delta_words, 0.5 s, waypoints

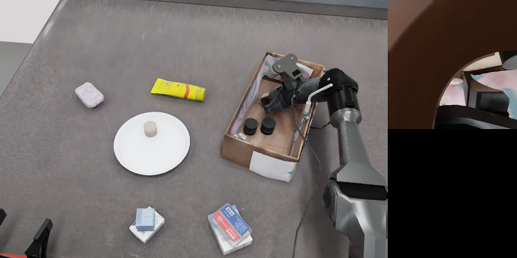R 206 671 595, -44 74 51, -78 -2 -63, 33. L -312 579 220, 20 8 98, -98 -6 20, 86. Camera 704, 0 81 59, 100 0 0

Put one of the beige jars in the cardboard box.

R left 3 up 4 away 3 tipaway 2 open 11
